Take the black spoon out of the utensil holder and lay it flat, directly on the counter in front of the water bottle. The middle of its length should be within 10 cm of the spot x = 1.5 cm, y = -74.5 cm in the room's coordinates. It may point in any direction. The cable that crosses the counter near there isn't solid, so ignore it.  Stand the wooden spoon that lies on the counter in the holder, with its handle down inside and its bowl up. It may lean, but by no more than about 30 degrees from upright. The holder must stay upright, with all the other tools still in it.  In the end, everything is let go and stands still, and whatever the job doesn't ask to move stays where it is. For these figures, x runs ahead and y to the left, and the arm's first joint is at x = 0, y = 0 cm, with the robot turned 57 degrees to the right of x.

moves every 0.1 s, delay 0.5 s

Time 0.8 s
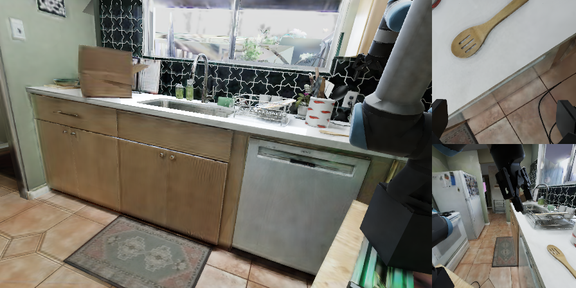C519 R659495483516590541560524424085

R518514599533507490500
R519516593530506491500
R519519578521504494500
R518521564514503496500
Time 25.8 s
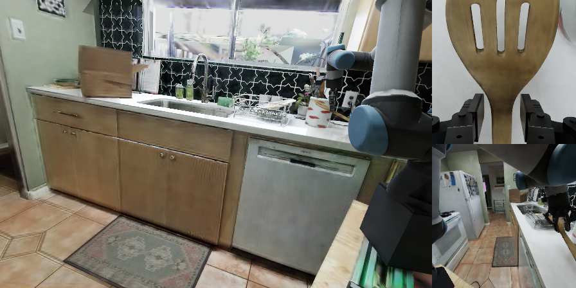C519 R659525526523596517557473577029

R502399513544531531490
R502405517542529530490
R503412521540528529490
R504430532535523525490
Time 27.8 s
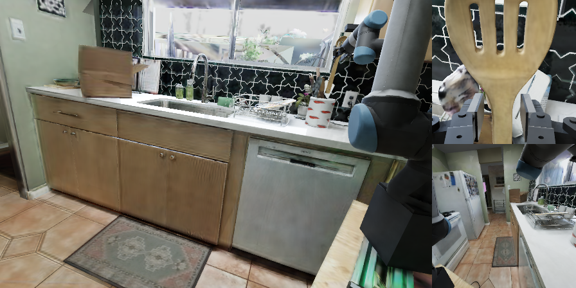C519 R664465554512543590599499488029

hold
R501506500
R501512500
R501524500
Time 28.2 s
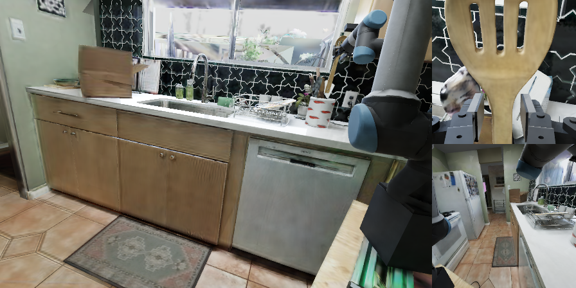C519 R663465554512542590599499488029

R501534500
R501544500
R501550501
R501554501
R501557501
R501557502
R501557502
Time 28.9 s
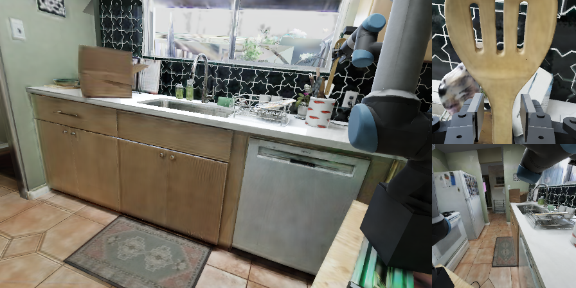C519 R663470554512542590599499488029

R501555503
R501554503
R501549502
R501545501
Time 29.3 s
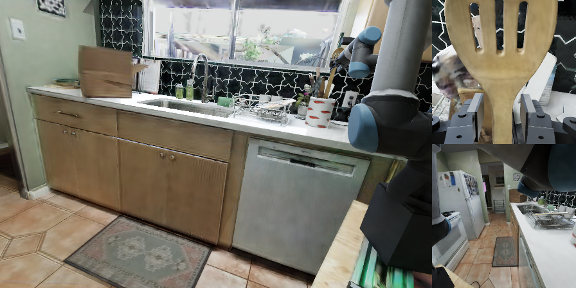C519 R664482555512542590599499488029

R500536500
R500528500
R500519500
R500512499
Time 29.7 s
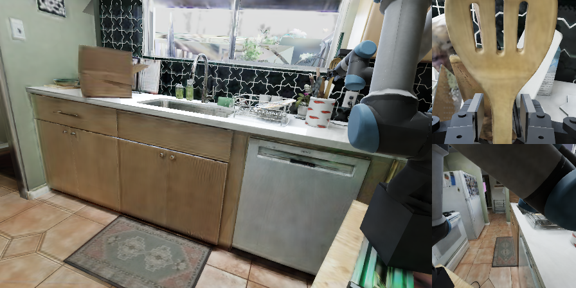C519 R664495556512542590599499488029

R500508499
R500506499
R500505499
R500504499
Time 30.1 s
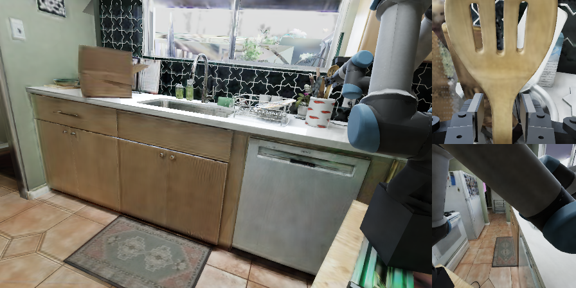C519 R664503556512542590599499488029

R500503499
R500502499
hold
hold
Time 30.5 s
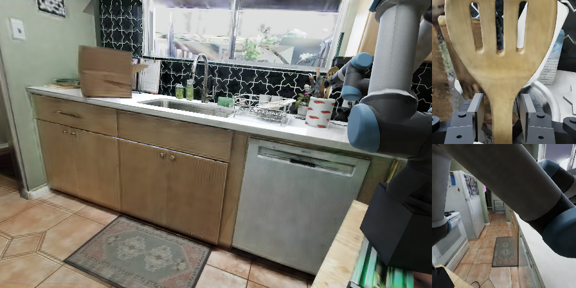C519 R664504556512542590599499488029

hold
hold
hold
R500500501
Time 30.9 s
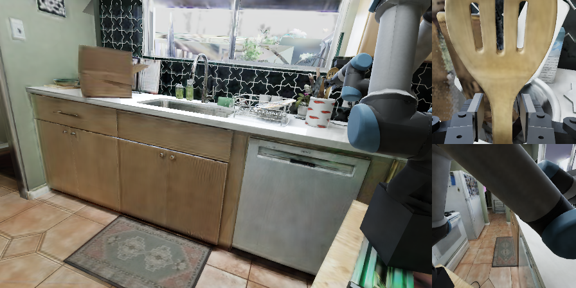C519 R664505556512542590599499488029

R500501501
R499502501
R499503501
R499503501
R498503501
R498503501
R498503501
R498504500
R498504500
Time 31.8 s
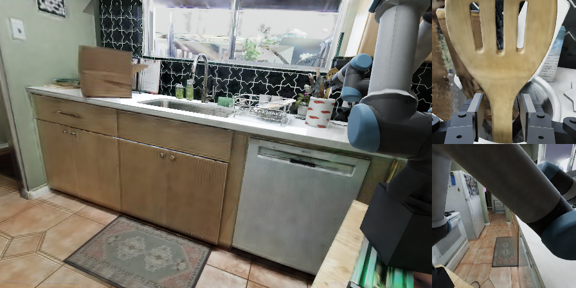C519 R664505556512542590599499488029

R498504500
R498504500
R498505501
R498505501
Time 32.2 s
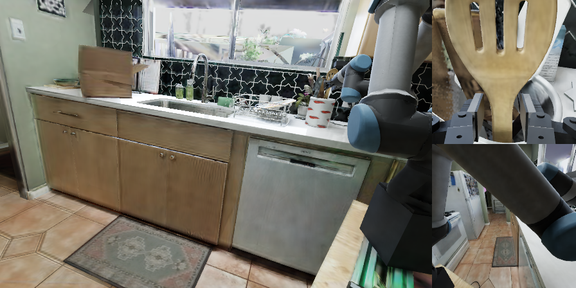C519 R664506556512542590599499488029

R498505501
R498504500
R498504500
R499504500
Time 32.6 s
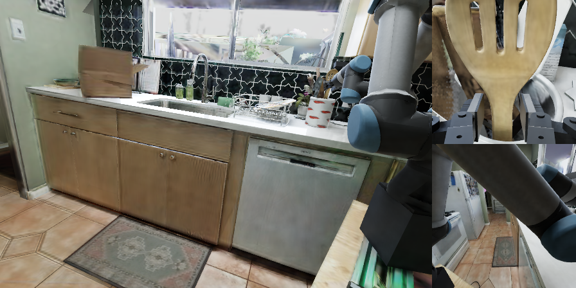C519 R664507556512542590599498488029

R499505500
R499505500
R499505500
R499505500
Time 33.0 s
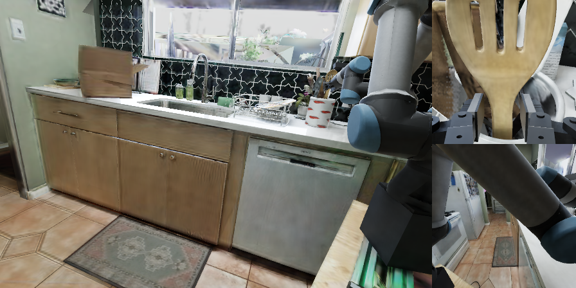C519 R664508556512542590599498488029

R500500500
hold
hold
R500499500
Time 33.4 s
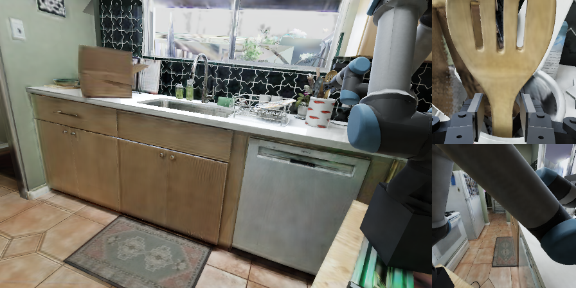C519 R664508556512542590599498488029

R500498500
R500497500
R500496500
R500496500
R500496500
R500496500
R500496500
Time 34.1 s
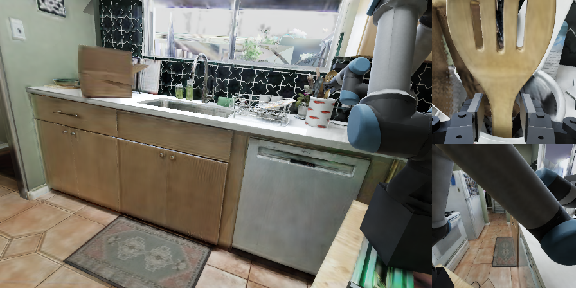C519 R664508556512542590599498488029

R500496500
R500497500
R500497501
hold
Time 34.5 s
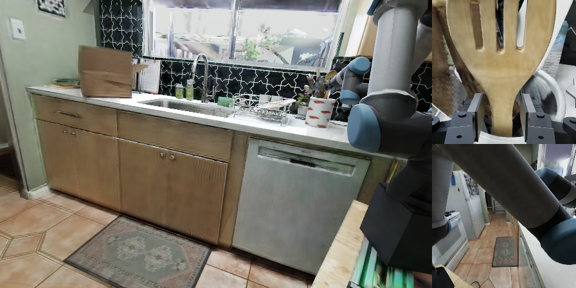C519 R664508556512543590599499488029

hold
hold
hold
hold
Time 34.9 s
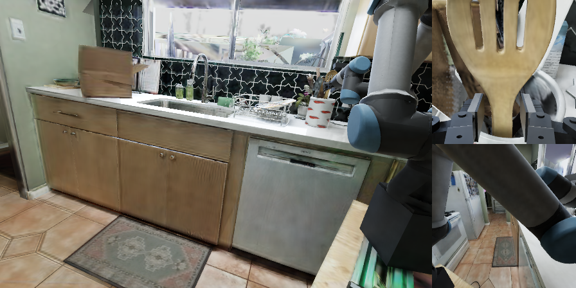C519 R663508556512543590599499488029

hold
R500501500500500500522
R500501500500500500522
R500501500500500500522
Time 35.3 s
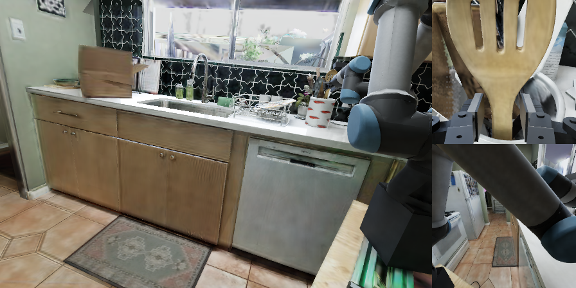C519 R664507556512542590599499488029

R500501500500500500522
R500501500500500500521
R500501500500500500506
hold
hold
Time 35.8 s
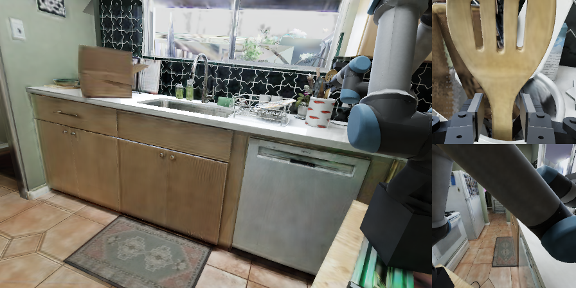C519 R664507556512542590599499488031

hold
hold
hold
hold
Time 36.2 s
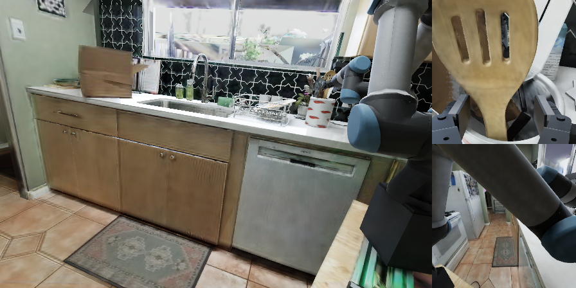C519 R664507556512542590599499488051

hold
R499501494
R499501489
R497500478
R497498467
R496485459501500499513
R496473453501500499513
R496463453501500499525
R496457454501500499525
R496459460500500500523
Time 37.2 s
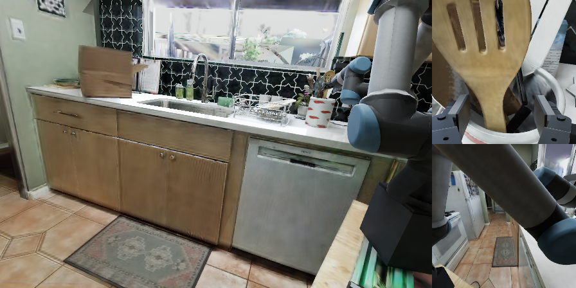C519 R663508553512543590599499488051

R497463466500500500519
R497471474500500500513
R498477480500500500509
R499485487500500500505
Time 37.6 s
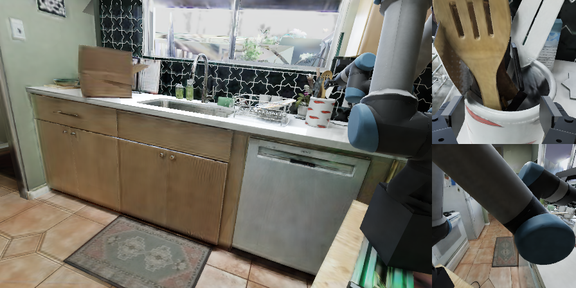C519 R661501541512542590599499488068

R500490492
R500494495
R500496497
R500497498
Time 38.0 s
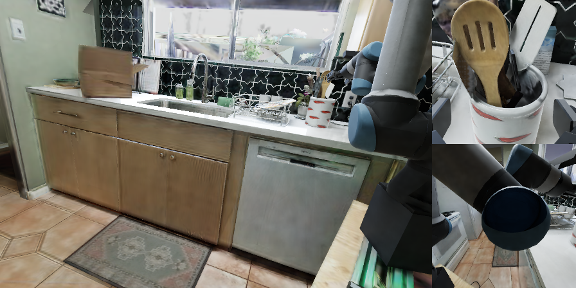C519 R661495535512542590599499488083

R500497498
R500498498
R500498499
hold
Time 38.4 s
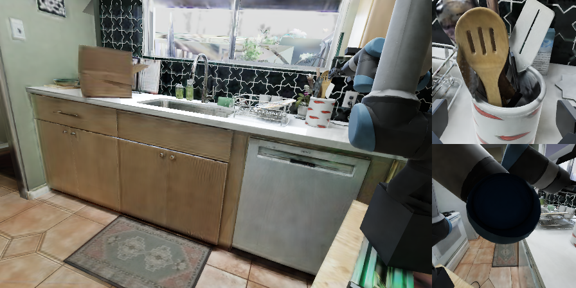C519 R660493534512542590599499488085

hold
hold
hold
hold
